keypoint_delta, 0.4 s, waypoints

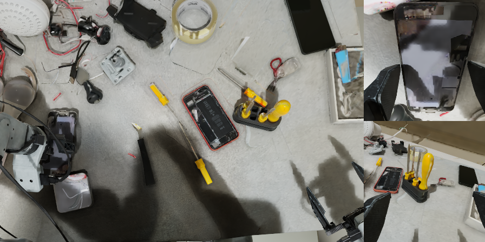R 263 672 18, -46 17 87, 86 -15 49, 82. L -264 797 87, 14 99 -1, -99 14 7, 66. Camera 832, 0 98 18, 100 0 0

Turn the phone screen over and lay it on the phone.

R476510542469501449418429475 L512474499609496496569444501
